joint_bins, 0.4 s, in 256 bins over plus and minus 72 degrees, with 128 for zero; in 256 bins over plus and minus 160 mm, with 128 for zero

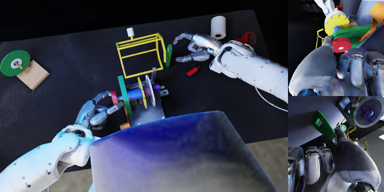R joints 74 -43 -18 61 -52 -13 32, 529 -147 85, 1 82 -57, -100 1 0, 59, tips -55 -60 203, -52 -132 203, -26 -75 100, -5 -78 94, 13 -85 83. L joints 33 -71 16 122 -31 -35 -3, 346 112 118, 28 -92 -26, 61 38 -70, 69, tips -52 59 199, -54 142 200, -25 76 99, -4 78 94, 15 84 84. Camera 175 37 814, 25 -3 -97, -13 -99 0

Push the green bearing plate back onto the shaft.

125 136 128 123 128 124 127 155 128 128 128 128 128 128 128 128 128 128 128 128 128 128 128 128 128 128 128 128 128 128 145 128 128 128 128 128 128 128 128 128 128 128 128 128 128 128
